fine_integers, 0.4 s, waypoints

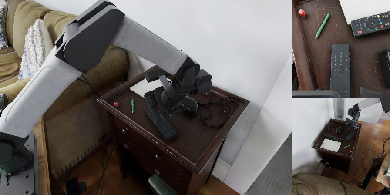R 446 12 53, -1 54 -84, 100 3 0, 74. Camera 187 -368 526, 33 70 -64, 89 -45 -2
44580,1160,5259,-18727,-19245,-5457,7400

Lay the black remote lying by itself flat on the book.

43099,3556,2327,-18692,-18868,-4996,7400
